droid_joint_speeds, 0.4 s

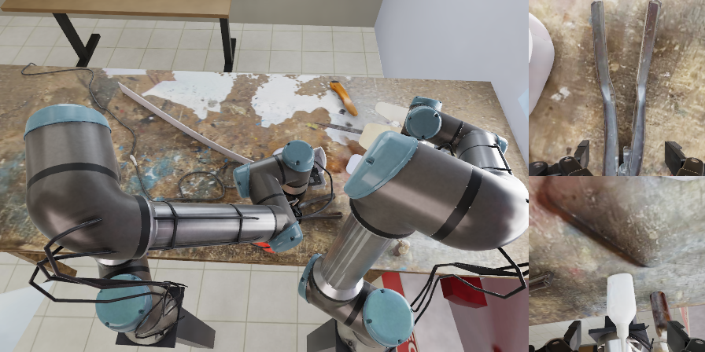R joints 61 -79 111 -81 -99 169, 323 -376 108, -64 18 -75, -27 -96 0, 88. L joints 24 -79 119 -129 -90 -171, 318 -83 61, 0 1 -100, -97 -26 0, 79. Camera -108 -26 993, 50 2 -86, 5 -100 0

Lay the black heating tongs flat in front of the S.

[0.00, 0.00, 0.00, 0.00, 0.00, 0.00, 0.00, 0.00, -0.06, -0.05, 0.11, 0.00, 0.01, 0.01]
